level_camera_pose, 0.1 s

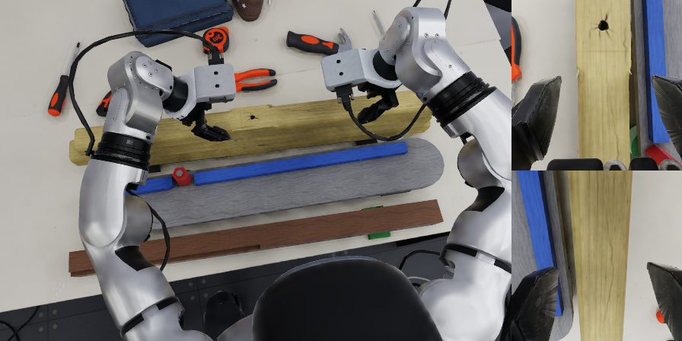R 171 530 291, -18 98 -2, -14 -1 99, 66. L -54 529 261, 58 81 8, 14 -1 -99, 66. Camera 682, 0 95 30, 100 0 0
R543632323482598498486499599066 L487632315558581508514499401066

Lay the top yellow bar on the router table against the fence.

R543637322483598496487502599066 L486637315556582507513499401066
